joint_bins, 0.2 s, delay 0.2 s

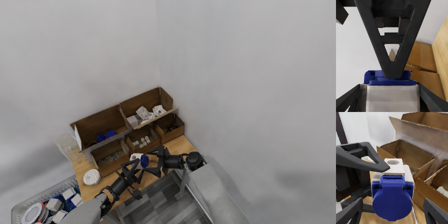R joints -3 -3 24 84 9 -2 58, 486 152 138, 13 96 -25, 99 -13 1, 75. L joints -9 44 -33 -89 -55 -20 -38, 473 186 133, 73 -67 15, -2 -24 -97, 64. Torso joints -205. Base. Camera 158 57 836, 67 1 -75, 1 -100 0

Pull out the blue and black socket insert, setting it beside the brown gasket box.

128 128 128 128 128 128 128 215 128 128 128 128 128 128 128 67 128 128 128 128
